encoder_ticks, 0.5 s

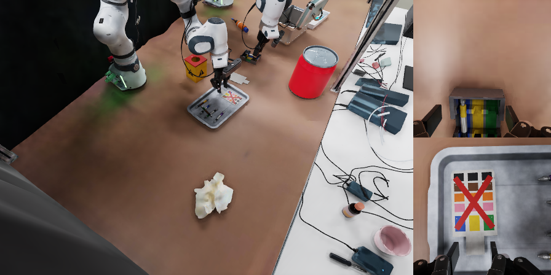R joints 30 19 -8 -144 -18 170 53, 454 -329 28, 17 -3 -98, -20 -98 0, 46. L joints -37 53 -12 -75 5 121 -47, 502 18 35, -13 1 -99, 1 -100 -1, 85. Camera 841 -1129 868, -29 48 -83, 86 52 0
2394,2263,1959,411,1844,3987,2646,46,1625,2650,1917,1197,2102,3428,1511,85

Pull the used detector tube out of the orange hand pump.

2394,2263,1959,411,1844,3987,2646,46,1704,2347,1876,695,2105,3649,1634,60
